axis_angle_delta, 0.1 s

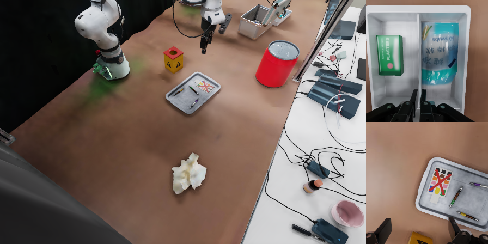R 479 -292 223, 0 0 -100, 15 -99 0, 87. L 660 643 40, 0 0 -100, 98 -22 0, 8. Camera 841 -1129 868, -29 48 -83, 86 52 0

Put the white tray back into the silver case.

right position: 0.0 0.0 0.0; gripper: 8.8
left position: -0.1 0.1 0.0; rotation: 0.64 0.77 0.03 0.1; gripper: 0.0
